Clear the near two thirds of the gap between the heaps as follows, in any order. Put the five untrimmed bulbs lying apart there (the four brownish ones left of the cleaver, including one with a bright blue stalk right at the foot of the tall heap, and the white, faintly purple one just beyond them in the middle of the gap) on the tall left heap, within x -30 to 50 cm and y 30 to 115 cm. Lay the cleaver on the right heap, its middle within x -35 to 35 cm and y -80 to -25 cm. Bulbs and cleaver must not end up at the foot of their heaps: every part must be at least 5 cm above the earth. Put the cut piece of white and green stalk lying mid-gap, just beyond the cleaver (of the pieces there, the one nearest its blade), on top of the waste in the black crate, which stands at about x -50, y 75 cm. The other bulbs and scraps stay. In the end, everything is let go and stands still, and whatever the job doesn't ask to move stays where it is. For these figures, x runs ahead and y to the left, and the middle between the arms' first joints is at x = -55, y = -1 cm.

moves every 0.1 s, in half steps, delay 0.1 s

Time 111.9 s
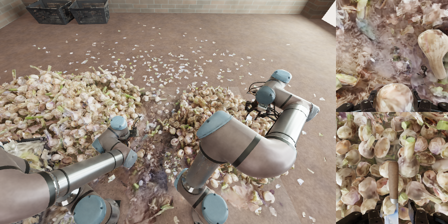C552 R633687389499600499417500556044 L433731363491599511517512402059

L491304553506550505490
L479264546505558507490
L465234529507564509490
L466288515505550507490
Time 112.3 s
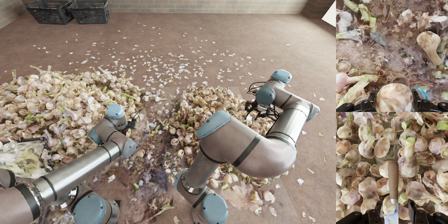C552 R633687389499600499417500556044 L433710370491599514497514401059

L454276495505552509490
L442270474505552509490
L430258455507556511490
L442308458505544509490
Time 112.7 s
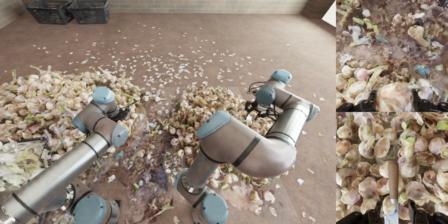C552 R633687389499600499417500556044 L428682370492598519474516405059

L435316445505542509490
L436334437505538509490
L438352435503536508490
L449382443503528506490
